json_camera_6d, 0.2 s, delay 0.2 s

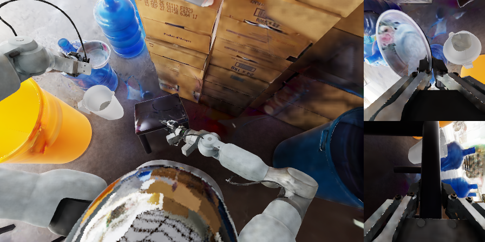R -110 13 943, -78 -33 53, -15 -73 -67, 30. L -410 -240 783, 6 -21 98, -27 94 22, 8. Camera 1228, 0 -28 -96
{"right": {"position": [-0.110, 0.013, 0.943], "rotation": [-0.607, 0.601, -0.519, -0.152, -0.730, -0.667], "gripper": 0.030}, "left": {"position": [-0.410, -0.240, 0.783], "rotation": [0.962, 0.273, -0.002, -0.266, 0.939, 0.216], "gripper": 0.008}}

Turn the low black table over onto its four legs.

{"right": {"position": [-0.050, 0.048, 0.977], "rotation": [-0.499, 0.775, -0.388, -0.102, -0.497, -0.862], "gripper": 0.000}, "left": {"position": [-0.410, -0.240, 0.782], "rotation": [0.962, 0.273, -0.002, -0.266, 0.939, 0.217], "gripper": 0.000}}
